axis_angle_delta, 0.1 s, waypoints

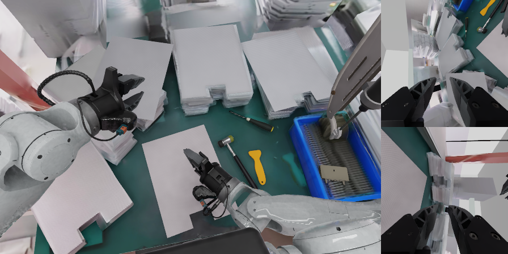R 309 -39 132, 82 53 -20, 16 12 98, 25. L 422 53 342, 62 -61 -49, -40 29 -87, 30. Camera 97 0 790, 40 -9 -91, -21 -98 0

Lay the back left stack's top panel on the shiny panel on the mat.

right position: 4.1 4.0 0.9; rotation: 0.59 -0.35 -0.73 2.1; gripper: 2.6
left position: 0.1 0.1 -0.1
